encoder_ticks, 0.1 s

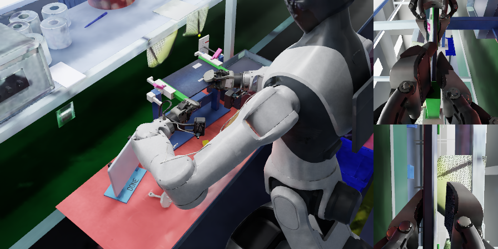R joints -70 -52 40 -124 -148 -9 16, 406 23 301, 74 68 0, -1 0 100, 19. L joints 54 -22 -36 -97 113 23 61, 343 152 294, 5 -100 0, 0 0 -100, 0. Camera -311 890 1140, 49 -52 -69, -73 -69 0
1249,1457,2501,639,366,1943,2233,19,2659,1802,1639,942,3332,2307,2746,0

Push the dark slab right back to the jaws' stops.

1259,1453,2506,652,374,1941,2225,18,2649,1789,1638,958,3334,2298,2753,0
